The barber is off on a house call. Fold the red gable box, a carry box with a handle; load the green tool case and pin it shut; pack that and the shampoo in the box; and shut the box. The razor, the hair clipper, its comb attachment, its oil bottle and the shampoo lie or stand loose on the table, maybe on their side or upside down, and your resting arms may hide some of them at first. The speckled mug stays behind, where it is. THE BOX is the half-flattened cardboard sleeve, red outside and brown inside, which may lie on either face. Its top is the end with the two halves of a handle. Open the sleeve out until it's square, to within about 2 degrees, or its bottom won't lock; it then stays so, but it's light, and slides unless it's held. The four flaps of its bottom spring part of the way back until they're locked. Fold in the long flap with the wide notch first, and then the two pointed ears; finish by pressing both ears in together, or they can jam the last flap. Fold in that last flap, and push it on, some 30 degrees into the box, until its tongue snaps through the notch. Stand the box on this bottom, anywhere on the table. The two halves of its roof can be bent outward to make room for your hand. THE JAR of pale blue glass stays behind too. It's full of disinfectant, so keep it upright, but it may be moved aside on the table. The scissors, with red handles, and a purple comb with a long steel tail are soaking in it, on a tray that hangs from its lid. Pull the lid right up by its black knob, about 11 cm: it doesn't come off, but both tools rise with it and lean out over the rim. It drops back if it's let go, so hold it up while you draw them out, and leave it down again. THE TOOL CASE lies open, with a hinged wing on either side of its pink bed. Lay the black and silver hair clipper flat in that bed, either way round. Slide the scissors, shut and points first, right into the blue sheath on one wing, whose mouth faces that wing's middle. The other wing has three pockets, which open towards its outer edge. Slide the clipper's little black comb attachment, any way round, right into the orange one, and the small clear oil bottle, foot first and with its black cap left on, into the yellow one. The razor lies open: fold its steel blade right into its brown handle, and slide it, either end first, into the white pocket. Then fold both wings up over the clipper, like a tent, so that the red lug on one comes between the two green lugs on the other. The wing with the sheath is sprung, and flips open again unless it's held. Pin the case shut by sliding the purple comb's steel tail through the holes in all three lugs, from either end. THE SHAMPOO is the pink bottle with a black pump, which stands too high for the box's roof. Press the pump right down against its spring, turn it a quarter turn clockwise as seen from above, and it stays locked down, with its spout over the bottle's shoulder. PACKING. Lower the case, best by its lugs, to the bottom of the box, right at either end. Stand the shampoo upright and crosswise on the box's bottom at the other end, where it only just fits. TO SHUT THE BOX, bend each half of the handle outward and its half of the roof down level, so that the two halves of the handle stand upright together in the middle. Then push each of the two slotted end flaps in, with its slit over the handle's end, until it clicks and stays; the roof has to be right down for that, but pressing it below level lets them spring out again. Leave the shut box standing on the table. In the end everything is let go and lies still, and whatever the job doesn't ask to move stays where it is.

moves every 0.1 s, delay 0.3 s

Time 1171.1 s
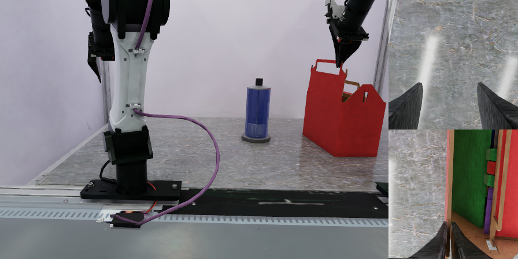C515 R601508464496582557600502503002 L440517457486577563598501520044

R523518503498498491499
R521521503498499491499
R519523503498499492499
R516524503498499492499
